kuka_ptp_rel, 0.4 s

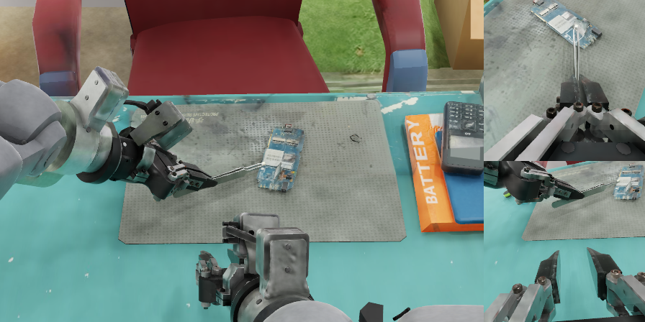R joints 23 56 -74 107 113 6 56, 605 17 61, 79 26 -55, 21 -96 -16, 30. L joints 144 74 -74 -47 -100 4 37, 743 27 33, 36 -66 -66, -87 -49 1, 5. Camera -1 1 844, 69 -1 -72, -1 -100 0

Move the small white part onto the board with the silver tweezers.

R: GRIP(29.9)
L: PTP_REL {A1 1.58, A2 0.64, A3 -0.91, A4 0.91, A5 0.27, A6 -0.39, A7 -0.94}
L: GRIP(2.2)
